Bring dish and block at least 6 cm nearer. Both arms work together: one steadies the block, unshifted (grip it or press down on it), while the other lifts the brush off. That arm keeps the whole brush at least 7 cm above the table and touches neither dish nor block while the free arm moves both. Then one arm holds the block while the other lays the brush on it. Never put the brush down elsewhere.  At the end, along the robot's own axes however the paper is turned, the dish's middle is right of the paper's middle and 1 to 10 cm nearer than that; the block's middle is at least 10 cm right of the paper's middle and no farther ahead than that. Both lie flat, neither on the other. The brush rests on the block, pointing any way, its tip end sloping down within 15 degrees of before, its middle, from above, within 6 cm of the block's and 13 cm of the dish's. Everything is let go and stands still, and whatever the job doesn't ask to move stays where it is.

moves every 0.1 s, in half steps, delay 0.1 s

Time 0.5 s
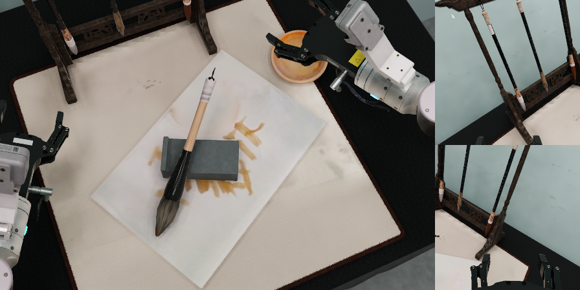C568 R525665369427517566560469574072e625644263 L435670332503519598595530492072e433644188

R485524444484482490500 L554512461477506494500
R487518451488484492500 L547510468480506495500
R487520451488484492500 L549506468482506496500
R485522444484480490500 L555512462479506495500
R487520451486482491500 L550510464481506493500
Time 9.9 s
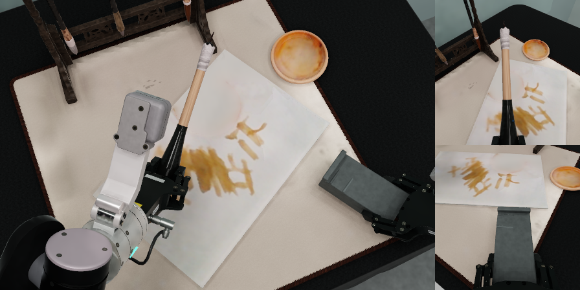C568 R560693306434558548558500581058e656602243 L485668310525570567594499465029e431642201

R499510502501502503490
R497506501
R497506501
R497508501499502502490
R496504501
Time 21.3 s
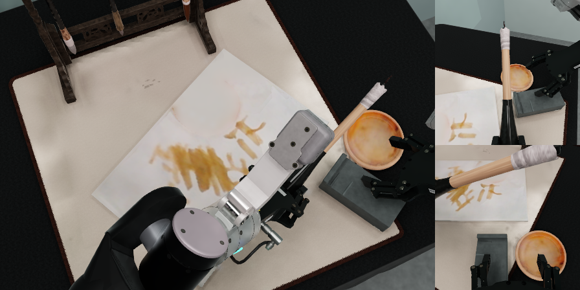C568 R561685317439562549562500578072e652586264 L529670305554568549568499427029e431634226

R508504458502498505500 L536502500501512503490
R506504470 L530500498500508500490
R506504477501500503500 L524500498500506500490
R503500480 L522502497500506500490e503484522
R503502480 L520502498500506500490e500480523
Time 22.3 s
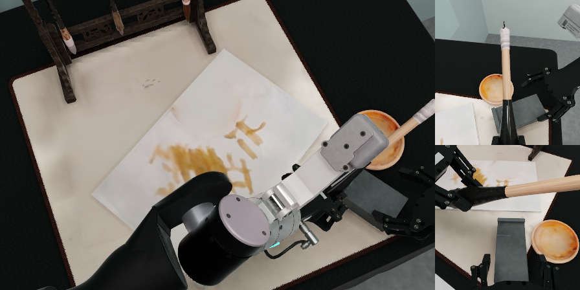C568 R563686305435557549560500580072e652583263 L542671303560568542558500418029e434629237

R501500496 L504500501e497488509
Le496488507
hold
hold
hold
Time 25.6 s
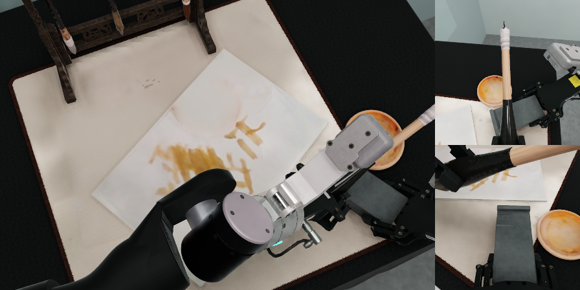C568 R561698306435557550560500580057e651595265 L543671304560568541557500418029e434627239

R500500500500500500460
L502516501
L502532501500498500490
L503554497
L506560496500498500490
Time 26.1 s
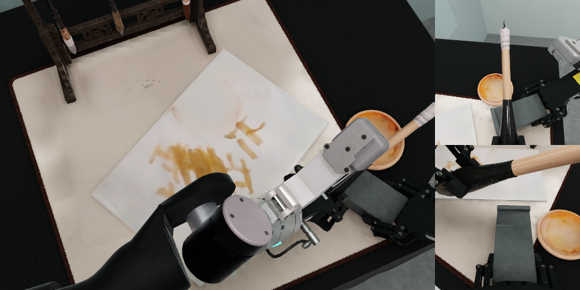C568 R561698306435557550560500580057e651595265 L542675304560568542558500418029e434628238

L504544493
L504534495
L504532499
L504534495
L504528495
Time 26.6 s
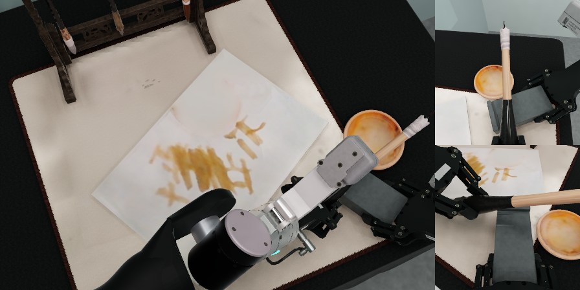C568 R561698306435557550560500580057e651595265 L543686304559568543559501419029e436631237

L503518497
L503514497
L505512498
L503514497
L503514497
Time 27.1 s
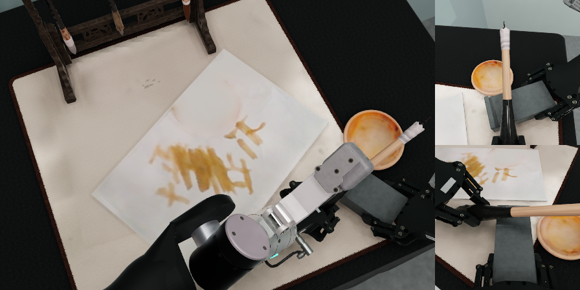C568 R561698306435557550560500580057e651595265 L543690304559568543559500419029e437632236

L503516497
L503512497
L503506497
L505500498
L505500498
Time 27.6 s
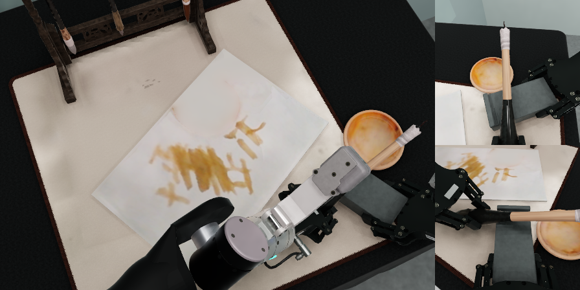C568 R561698306435557550560500580057e651595265 L543693304559568543559500419029e437632236

L503500497
hold
hold
L500500500500500500530
L500498500500500500530
L494486494500500500525
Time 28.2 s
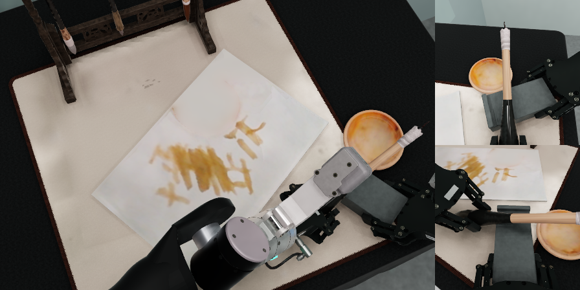C568 R561698306435557550560500580057e651595265 L543693304559568543558500419042e437632236

L485472488500500500507
L473454486
L468442483
L466436482
L466436482
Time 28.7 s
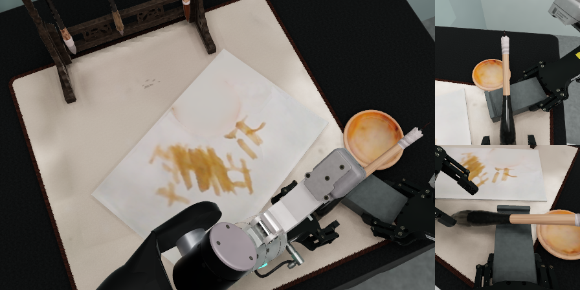C568 R561698306435557550560500580057e651595265 L538683299559569542558500419057e431629233

L471448486
L476458490
L487478495
L495492502
hold
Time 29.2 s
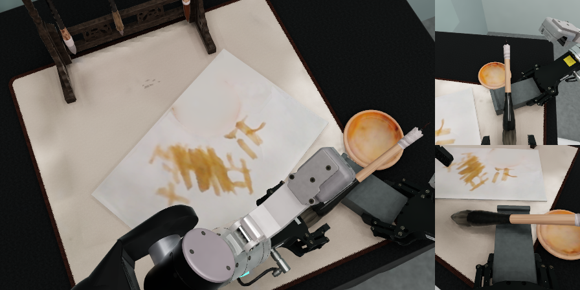C568 R561698306435557550560500580057e651595265 L533674296559568543558500419057e425625229

hold
R500500500500500500516
R500498500500500500516
R506484494500500500513
R512468489
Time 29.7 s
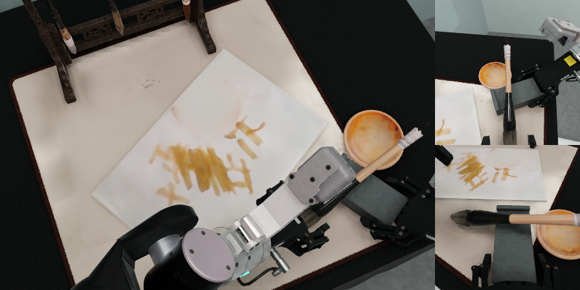C568 R562697306435557550560500580071e651594265 L533674296559568543558500419057e425625229

R518452485
R521442482
R519446481
R514456484
R508478490
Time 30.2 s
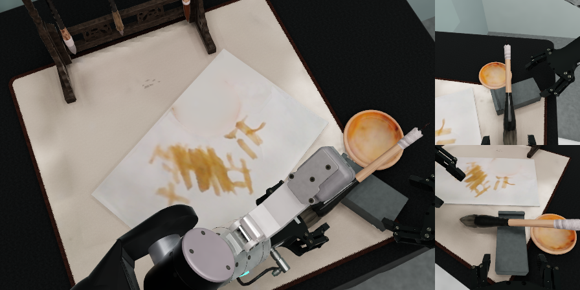C568 R566685303435557550560499580072e652581263 L533674296559568543558500419057e425625229

R501492496
hold
hold
hold
hold
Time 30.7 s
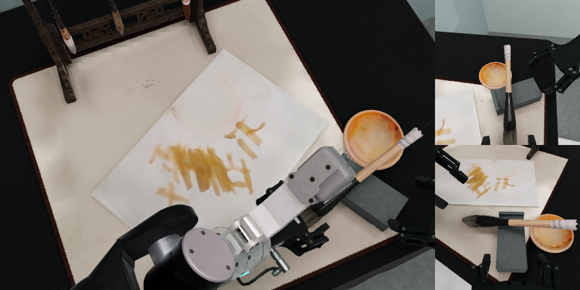C568 R567683302435557550560499580072e652577262 L533674296559568543558500419057e425625229

hold
hold
hold
hold
hold
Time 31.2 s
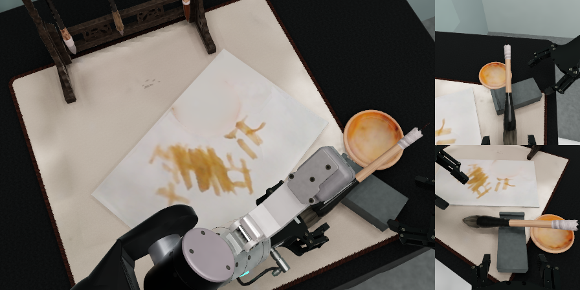C568 R567683302435557550560500580072e652577262 L533674296559568543558500419057e425625229

hold
hold
hold
hold
hold
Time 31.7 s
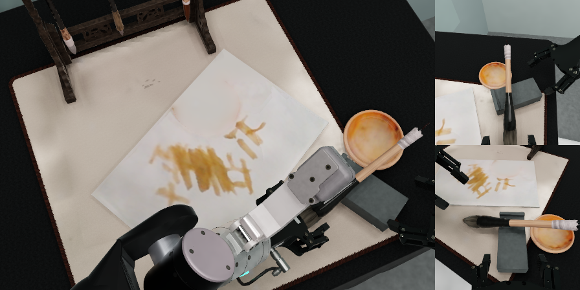C568 R567683302435557550560500580072e652577262 L533674296559568543558500419057e425625229

done
